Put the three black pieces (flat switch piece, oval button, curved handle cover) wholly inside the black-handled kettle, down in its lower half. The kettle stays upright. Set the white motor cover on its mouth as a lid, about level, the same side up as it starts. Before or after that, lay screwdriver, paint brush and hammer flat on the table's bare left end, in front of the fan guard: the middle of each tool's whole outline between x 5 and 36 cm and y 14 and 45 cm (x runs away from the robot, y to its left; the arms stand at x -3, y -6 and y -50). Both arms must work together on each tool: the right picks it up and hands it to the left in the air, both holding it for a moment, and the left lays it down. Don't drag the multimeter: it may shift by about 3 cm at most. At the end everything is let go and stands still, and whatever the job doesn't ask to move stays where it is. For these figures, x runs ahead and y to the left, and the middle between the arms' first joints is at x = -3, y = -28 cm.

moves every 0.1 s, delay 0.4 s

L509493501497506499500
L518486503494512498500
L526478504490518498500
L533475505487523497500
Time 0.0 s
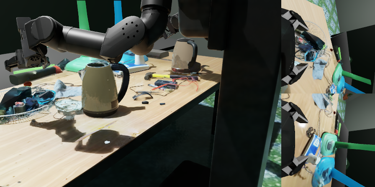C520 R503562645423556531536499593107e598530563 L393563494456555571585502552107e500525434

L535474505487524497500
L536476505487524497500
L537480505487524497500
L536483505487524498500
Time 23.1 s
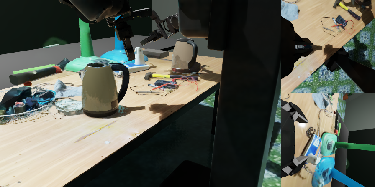C520 R503562645423556531536499593107e598530563 L487553510525597506524499403013e469496422

L473532492498499506490
L490542496498499504490
L504543498
L505539498
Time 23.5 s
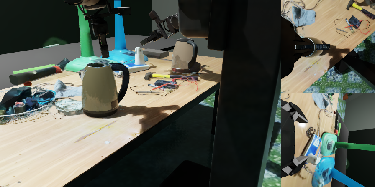C520 R503562645423556531536499593107e598530563 L463554504512599504525501403013e467488418

L503530498
L503523498
L501512499
L502505499
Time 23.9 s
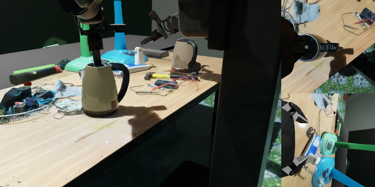C520 R503562645423556531536499593107e598530563 L460568503508600503526501403013e468491420

hold
hold
R501503492500499499460 L501501499500501500514
R502506484499498497460 L501500499500501500509
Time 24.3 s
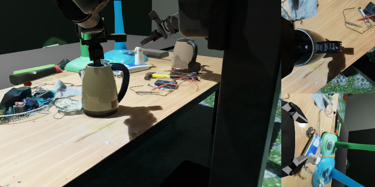C520 R503562645423556531536499593107e598530563 L461575503509600502526500403013e469495421

R504511471499497495460e521495498 L500485499500500499506
R504513462499496494460e527494498 L500470499
R507518455498494492468 L497453501501501500500
R506518452497494492480 L498445501501501499500
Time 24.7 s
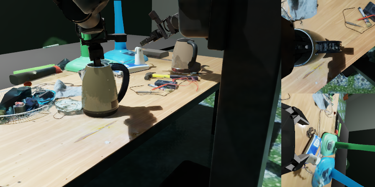C520 R504564643424557529535499594079e600530562 L461576503509600502525500403021e468493420

R506517452498495491493 L486452507502493498500
R505516453498495492500e519493498 L476464512503486497500
R505516452498494492500e520492501 L467480515502481495500
R507517453499494492500 L463491518502477494500
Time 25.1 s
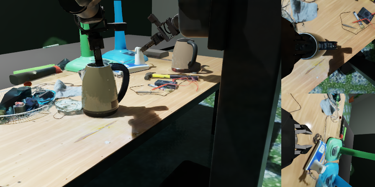C520 R506570626428565523529498596036e608528560 L462560502512599502525499403021e467489419

R505517452498494492500 L467507517501476496500
R506517452497495492500 L471518515500476499500
R505516452498495492500 L479524512498476501500
R506516451498494492500e506497500 L484524509496476502500
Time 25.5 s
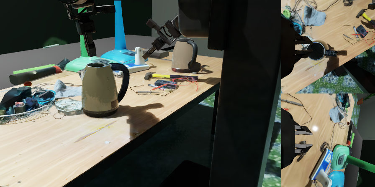C520 R508576608435574517522497597034e614526558 L451551508518598508549499413021e465489421

R505516451498494493500e504498502 L487527509495477502500
R506516453498494493500 L486531509495477503500
R505515454497495493500 L486535509495477503500
R505514458498495493500 L487537508495477503500
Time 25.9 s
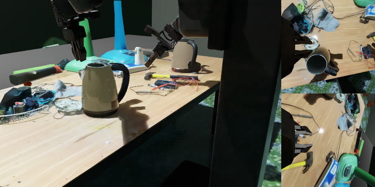C520 R511583589443582511515498599034e616525555 L440559512513599511577497436021e465497429

R503512464498496494500 L486537508495477502500
R503510469499497495500 L486537508495477502500
R502508477499497496500 L487531507496480503500
R502507480499497497500e496502502 L491526507496484502500
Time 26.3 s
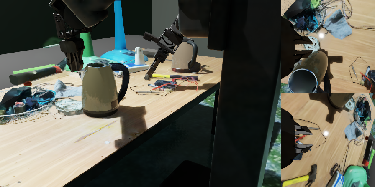C520 R514590571452587505508499600034e616525554 L434574515505600507594498467021e466506441

R500504489 L493517505498489501500
R501503492 L494510504499493501500
R500502497 L496504501499496500500
R500501498
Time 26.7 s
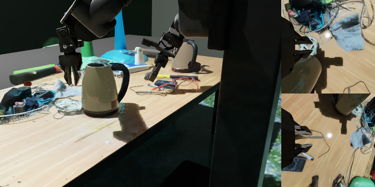C520 R515593561457590502504500600034e614526552 L429587517501600501600499495021e470513453

L498498501
hold
Le503503500
Le503503500
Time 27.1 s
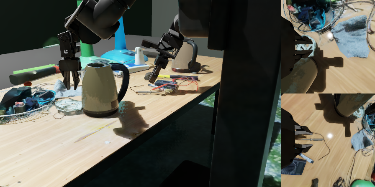C520 R515594559457590502503500600034e614526552 L428590518500600499600500502021e471515458

hold
hold
hold
hold
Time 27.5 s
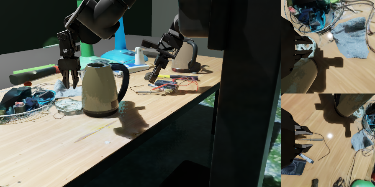C520 R515594559457590501503500600034e614526552 L428590518500600499600500502021e471516459

hold
hold
hold
hold
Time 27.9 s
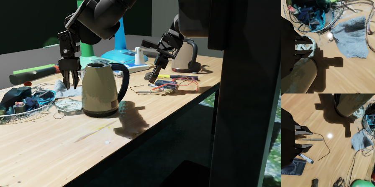C520 R515594559457590502503500600034e614526552 L428590518500600499600500502021e471516459

L503510508501505501519
L506520517501510501519
L509529516500509499512
L506532512500507499500
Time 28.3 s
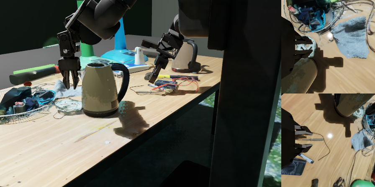C520 R515594559457590502503500600034e614526552 L428590518500600499600500502021e472516459

L502528501500503500500
L501524491
L498513480
L498504475
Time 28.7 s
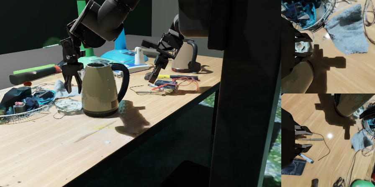C520 R515594559457590502503500600034e614526552 L430600525499600501599501489039e474518462

L495500472
L497501473
L497500473
L497500473
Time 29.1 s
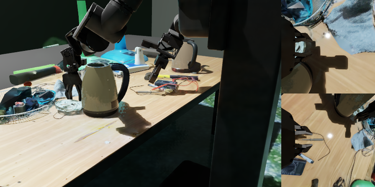C520 R515594559457590502503500600034e614526552 L429606518499600501599501489039e476519460

L496500472
L497500472
L497500472
L497500473
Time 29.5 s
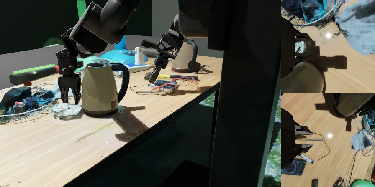C520 R515594559457590502503500600034e614526552 L428606508500600501599501489039e477519451

L496500473
L496500472
L497500476
L498500481
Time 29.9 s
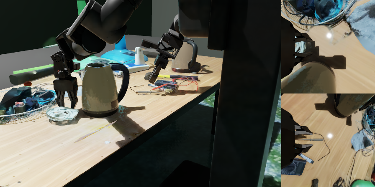C520 R515594559457590502503500600034e614526552 L427606497500600501599500489039e477517442

L499499491
L499499496
hold
hold
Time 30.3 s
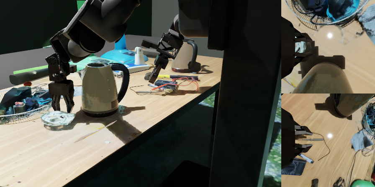C520 R515594559457590502503500600034e614526552 L426606488500600501599500489039e478515436

hold
L500499500500500500540
L500499500500500500540
L502504500500500500540
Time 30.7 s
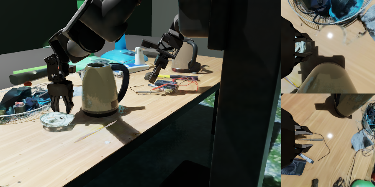C520 R515594559457590502503500600034e614526552 L426606487500600500599500489039e478514434

L504509499500500500536
L507512499500500499525
L507512499499500499513
L505507500
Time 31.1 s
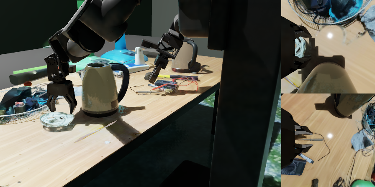C520 R515594559457590502503500600034e614526552 L426606486499600501599501489081e479515435

L502502501
hold
hold
L498504496
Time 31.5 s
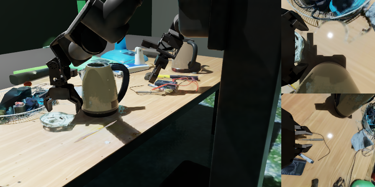C520 R515594559457590502503500600034e614526552 L428610486500600500599500489107e479515435

L498508491500498501500
L499506488
L501504488
L499501492
L499501496
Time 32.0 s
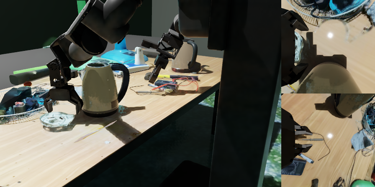C520 R515594559457590502503500600034e614526552 L427611484499600500599501490107e480516435

hold
hold
hold
hold
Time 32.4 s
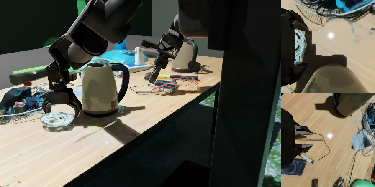C520 R515594559457590502503500600034e614526552 L427612482499600500600501490107e481515434

R498509500500500499500 L500500500501500500460
R495519500 L500500500501500500460
R494521500 L501485499500500499460
R496519499499499499500 L501470500500500499460
R498517499e495502508 L500457502500502501460
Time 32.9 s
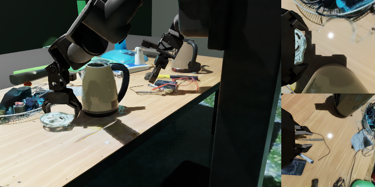C520 R515595559458591502503500600034e613527552 L427612482499600500600501490103e480515433

R498516499 L504452504500504501490
R500515502 L509447508501511501490
R501513500 L514445510501517500490
R500507500 L517445510500518500490
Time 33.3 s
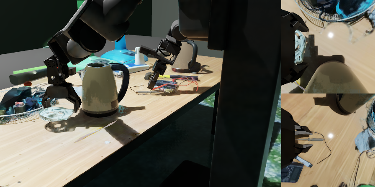C520 R513603559458591501503501600034e611527552 L428602481500600500599500490103e479511429

R500502499 L518446512500518501490
Re500500509 L522448516501520501490
Re501500510 L527450519501522501490
R499499502 L535460523500521501490
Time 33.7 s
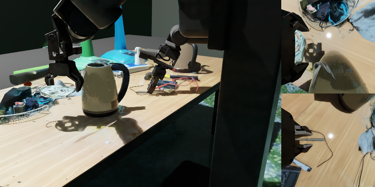C520 R513608559459591501503500600034e610528554 L433581485501600500596499471103e475501420

L541469527500521501490
L548482530501520500490
L550491532501519499490
L549498530501518499490
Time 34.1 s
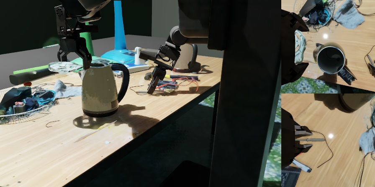C520 R513608559459591501503500600034e610528556 L444561492500600499583500445103e471493417

Re501499510 L543500528501516500490
Re501499510 L532507520500511499490
R500500503 L523513515501508499490e496507514
L510518506500504500490e495500507
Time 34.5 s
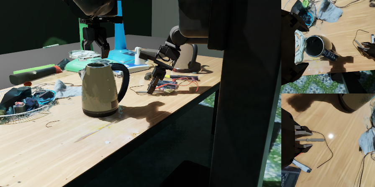C520 R513608559459591501503501600034e610528556 L463557503500600500566500425103e470497422

L503519502
L500517500
L501514500
L502508500
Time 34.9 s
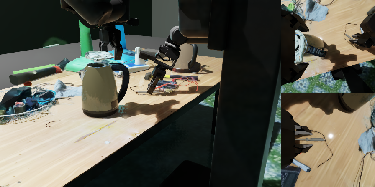C520 R513608559458591501502500600034e610528558 L473561509501600500556500417103e470502428

L502502500
hold
hold
R500500500500500500465 L501500501501500500514
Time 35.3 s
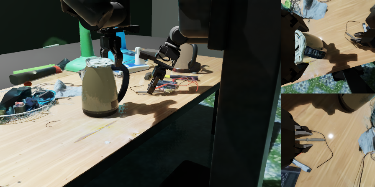C520 R513608559458591501503501600034e610528558 L473567509500600500557499418103e470503429

R500500500500500500465
R500500500500500500478
R500500499500500500488
R500500499500500500488
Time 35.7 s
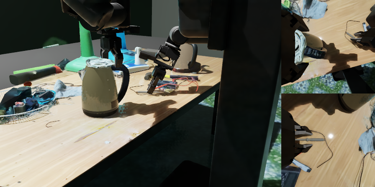C520 R513608559458591501503501600022e610528558 L473567509500600500556500417103e470503429

R500500500500500500488
hold
R500484500 L507495505
R500467500 L514490510
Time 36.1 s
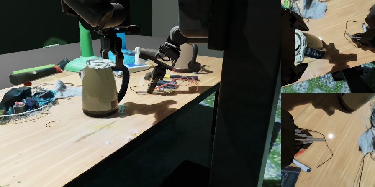C520 R513608559458591501503500600012e610528559 L473567509500600500556500417106e470504429

R490455498499495502490 L515479512
R482453496499490504490 L512471510
R470454496498483506490 L502467510505497498500e485488508
R465458493497477507490 L495467510508494496500e483481500
R462459496498475508490 L484468507509490494500
R462459494498475507490 L482471508512488492500
